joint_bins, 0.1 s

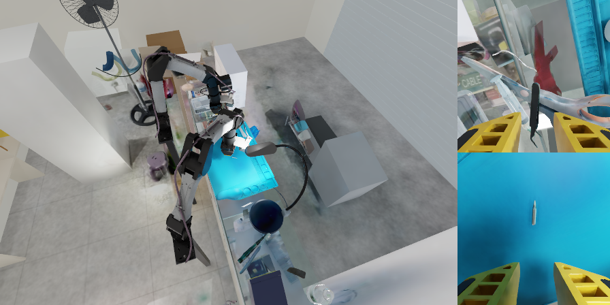R joints 46 131 113 -73 0 73, 308 7 70, -1 0 -100, -46 -89 1, 27. L joints -3 99 67 -51 2 13, 329 293 70, 12 -3 -99, -26 -96 -1, 26. Camera 141 -547 930, 16 53 -84, 96 -29 0

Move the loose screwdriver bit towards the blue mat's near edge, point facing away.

125 132 126 132 129 128 57 129 132 126 133 130 130 58
